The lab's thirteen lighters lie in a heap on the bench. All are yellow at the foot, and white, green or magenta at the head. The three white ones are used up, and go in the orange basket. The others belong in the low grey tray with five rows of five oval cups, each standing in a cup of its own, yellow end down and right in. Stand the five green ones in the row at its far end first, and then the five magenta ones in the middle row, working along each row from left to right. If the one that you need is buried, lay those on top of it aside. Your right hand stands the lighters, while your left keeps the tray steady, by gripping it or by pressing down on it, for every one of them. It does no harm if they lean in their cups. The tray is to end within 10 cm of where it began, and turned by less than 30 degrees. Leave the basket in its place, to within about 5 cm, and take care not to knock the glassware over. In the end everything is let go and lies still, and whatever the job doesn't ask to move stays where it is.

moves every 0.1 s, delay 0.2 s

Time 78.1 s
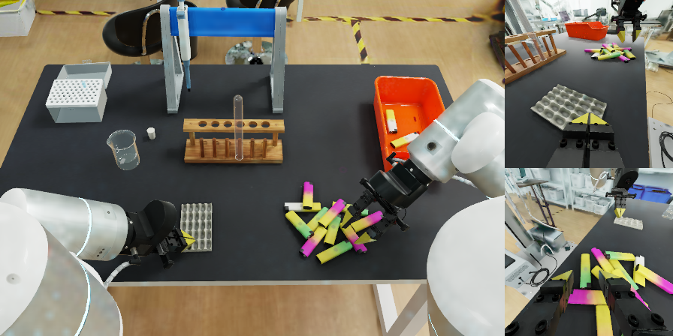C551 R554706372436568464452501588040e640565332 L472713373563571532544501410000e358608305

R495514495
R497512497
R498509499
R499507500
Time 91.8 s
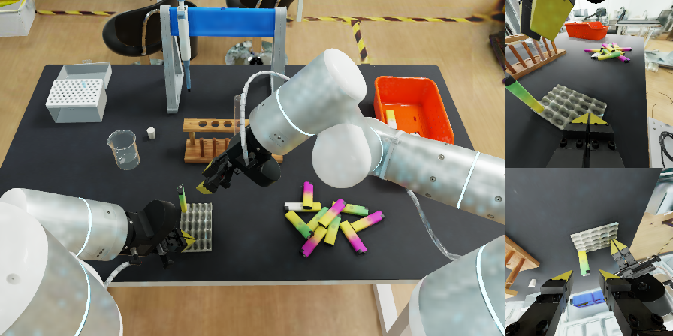C551 R479691394435576502479484404041e633637341 L472713373563571532544501410000e358608305

R510507496492513499500e506498491
R511507496491514499500e507498491
R512509495491515498500e507498490
R512509494491516498500e507498490
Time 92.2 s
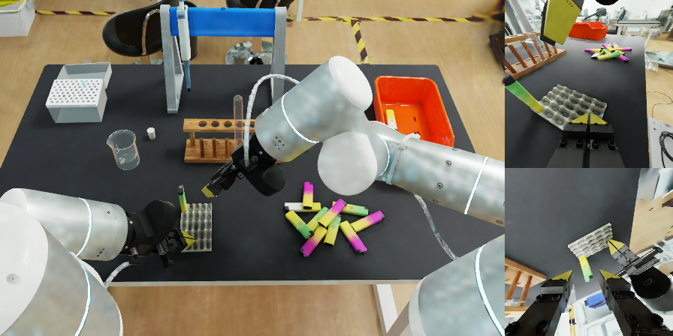C551 R482693393437578505460473412041e635636338 L472713373563571532544501410000e358608305

R512507494490516499500e507498490
R512507494490517499500e507498489
R513508495490518499500e507498489
R513507494490518499500e507498488
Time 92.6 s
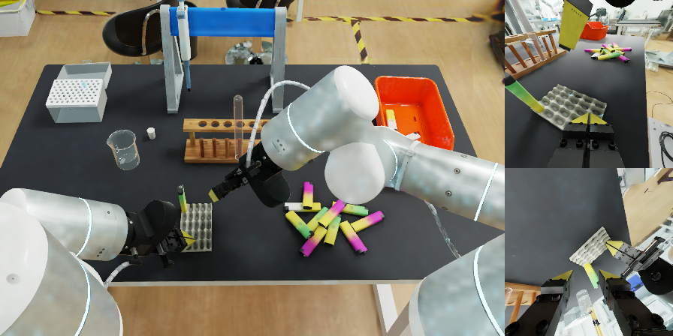C551 R487696391440580508440462429041e638635334 L472713373563571532544501410000e358608305

R514508494490519499500e508497488
R513507494491519500500e508497488
R513506495491519500500e507497488
R514507494490520500500e507497487
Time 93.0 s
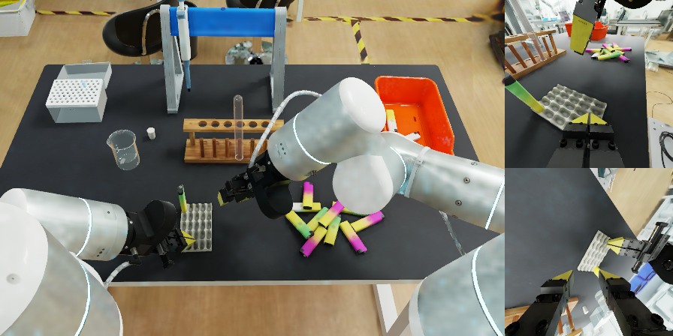C551 R492699389444582512424454455041e640634330 L472713373563571532544501410000e358608305

R514506494490520501500e507496487
R514505494490521501500e507496486
R514506494490521501500e507496486
R514505494491521501500e507496486
